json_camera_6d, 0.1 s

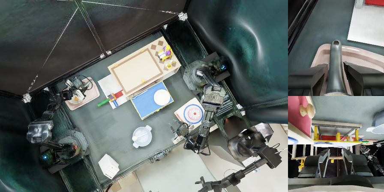R 167 159 1313, -57 -60 56, -76 64 -9, 28. L -378 -72 1446, 50 -39 77, 69 72 -8, 24. Camera 1459, 0 -14 -99
{"right": {"position": [0.167, 0.159, 1.313], "rotation": [0.301, 0.479, 0.825, -0.761, 0.641, -0.095], "gripper": 0.028}, "left": {"position": [-0.378, -0.072, 1.446], "rotation": [0.524, -0.572, -0.631, 0.687, 0.722, -0.082], "gripper": 0.024}}

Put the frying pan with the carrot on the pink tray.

{"right": {"position": [0.163, 0.160, 1.313], "rotation": [0.331, 0.476, 0.815, -0.743, 0.664, -0.086], "gripper": 0.028}, "left": {"position": [-0.378, -0.070, 1.447], "rotation": [0.524, -0.573, -0.630, 0.687, 0.721, -0.084], "gripper": 0.038}}
